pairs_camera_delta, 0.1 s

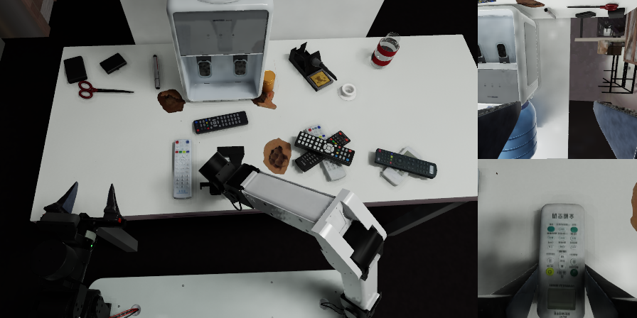R -16 61 927, -5 -3 100, 100 -4 5, 50. L -315 64 729, 5 -86 50, -100 -6 0, 76. Camera 893, 3 -41 -91

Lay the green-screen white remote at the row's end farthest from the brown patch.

R: position x=-3 y=+4 z=+4 rotation rx=-0.4 ry=-0.8 rz=-0.3 grip=+13 | L: position x=+41 y=-7 z=+19 rotation rx=-13.3 ry=+8.3 rz=+4.2 grip=-1
